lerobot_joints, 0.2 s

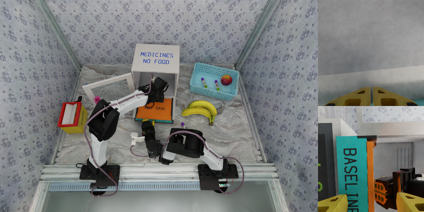R joints 76 128 44 84 60 -90, 245 73 104, 96 28 0, 1 0 100, 43. L joints -43 116 88 -29 -17 -26, 418 10 109, 58 -11 -81, -16 -99 2, 0. Camera -161 -1 978, 50 0 -86, -1 -100 0
{"right_j1.pos": 76.0, "right_j2.pos": 127.7, "right_j3.pos": 44.0, "right_j4.pos": 83.8, "right_j5.pos": 60.1, "right_j6.pos": -89.9, "right_grip.pos": 46, "left_j1.pos": -42.5, "left_j2.pos": 115.9, "left_j3.pos": 88.4, "left_j4.pos": -29.4, "left_j5.pos": -16.7, "left_j6.pos": -26.4, "left_grip.pos": 0}

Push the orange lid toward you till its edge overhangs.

{"right_j1.pos": 76.0, "right_j2.pos": 127.7, "right_j3.pos": 44.0, "right_j4.pos": 83.8, "right_j5.pos": 60.1, "right_j6.pos": -89.9, "right_grip.pos": 45, "left_j1.pos": -44.0, "left_j2.pos": 112.2, "left_j3.pos": 83.6, "left_j4.pos": -30.0, "left_j5.pos": -17.6, "left_j6.pos": -27.7, "left_grip.pos": 0}
